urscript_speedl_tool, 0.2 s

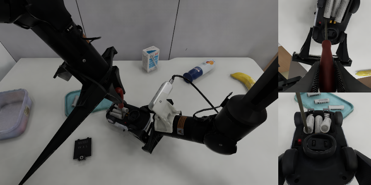R 4 398 240, -75 49 44, 46 -8 88, 80. L -50 275 234, 45 89 -1, 22 -10 97, 19. Camera 465, 0 75 66, 100 -1 0

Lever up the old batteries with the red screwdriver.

speedl(in_tool([0.000, 0.000, -0.001, 0.00, 0.00, 0.00]), a=5) # right
rq_move(157) # right
speedl(in_tool([-0.004, -0.010, 0.001, 0.00, 0.00, 0.00]), a=5) # left
rq_move(255) # left
